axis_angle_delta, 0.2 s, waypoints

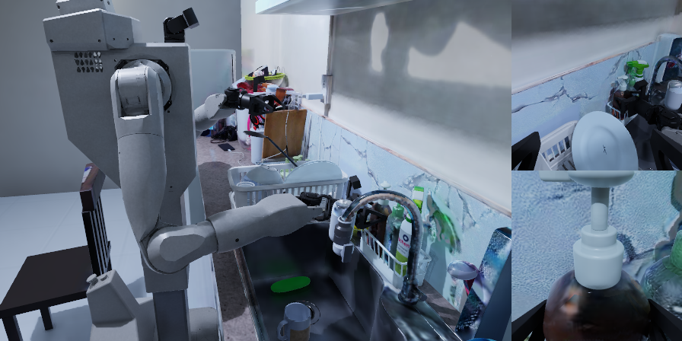R 676 -327 353, 98 -19 -9, -19 -98 0, 75. L 438 49 609, 73 -67 -10, -68 -73 -1, 89. Camera 168 -1190 826, 14 93 -34, 99 -15 0

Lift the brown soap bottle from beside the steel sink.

right position: -0.1 0.0 5.2; rotation: 0.64 -0.76 -0.06 0.2; gripper: 3.4
left position: -0.1 -0.1 -0.2; rotation: -0.46 -0.86 0.22 0.4; gripper: 9.0
